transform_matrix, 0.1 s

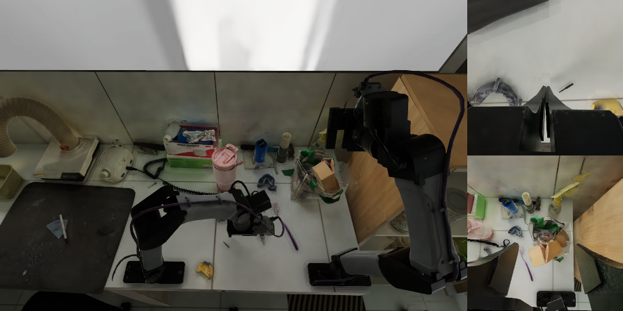R 276 -254 424, 83 -1 -55, 0 -100 1, 87. L 135 42 32, -4 -11 -99, -100 4 4, 1. Camera -159 34 956, 57 1 -82, 1 -100 -1
right matrix: 0.555 -0.003 0.832 0.276 0.009 -1.000 -0.010 -0.254 0.832 0.013 -0.555 0.424; gripper: 0.087
left matrix: -0.032 -0.999 -0.041 0.135 -0.993 0.036 -0.110 0.042 0.112 0.037 -0.993 0.032; gripper: 0.001

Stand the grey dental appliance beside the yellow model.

right matrix: 0.554 -0.003 0.832 0.276 0.009 -1.000 -0.010 -0.254 0.832 0.013 -0.554 0.424
left matrix: -0.011 -1.000 0.002 0.171 -0.997 0.010 -0.070 0.064 0.070 -0.002 -0.998 0.092; gripper: 0.002
